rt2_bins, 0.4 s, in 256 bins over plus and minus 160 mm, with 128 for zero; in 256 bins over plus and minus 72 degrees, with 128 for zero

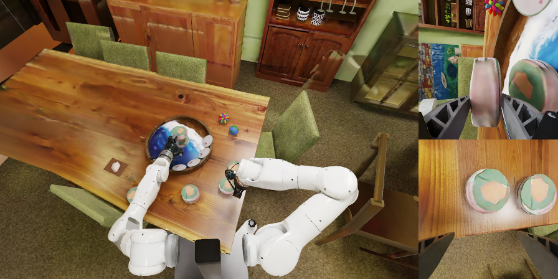R 344 -145 129, 19 5 -98, 91 -39 15, 81. L 669 199 120, 93 -27 -25, -26 0 -96, 34. Camera -117 -8 1259, 56 1 -83, -1 -100 -2

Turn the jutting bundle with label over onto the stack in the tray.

0 128 128 128 128 128 128 0 133 127 125 133 127 128 255
